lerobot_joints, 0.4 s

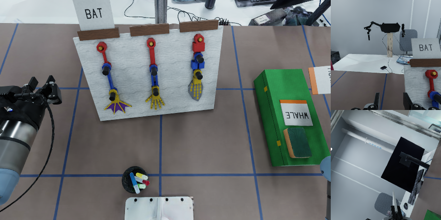R joints 17 -105 116 -215 -10 -48, 462 -639 257, 99 -13 4, -2 -41 -91, 5. L joints -16 -88 -135 -99 -32 -82, 462 326 331, 92 10 -37, 11 -99 0, 44. Camera 199 -14 797, 34 -2 -94, -1 -100 2
{"right_j1.pos": 17.2, "right_j2.pos": -104.6, "right_j3.pos": 116.0, "right_j4.pos": -214.8, "right_j5.pos": -9.7, "right_j6.pos": -47.6, "right_grip.pos": 5, "left_j1.pos": -15.8, "left_j2.pos": -87.9, "left_j3.pos": -135.5, "left_j4.pos": -98.6, "left_j5.pos": -32.2, "left_j6.pos": -82.1, "left_grip.pos": 50}

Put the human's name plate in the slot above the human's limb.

{"right_j1.pos": 40.6, "right_j2.pos": -100.3, "right_j3.pos": 126.7, "right_j4.pos": -198.3, "right_j5.pos": -49.2, "right_j6.pos": -46.3, "right_grip.pos": 0, "left_j1.pos": -15.8, "left_j2.pos": -87.9, "left_j3.pos": -135.5, "left_j4.pos": -98.6, "left_j5.pos": -32.2, "left_j6.pos": -82.1, "left_grip.pos": 50}
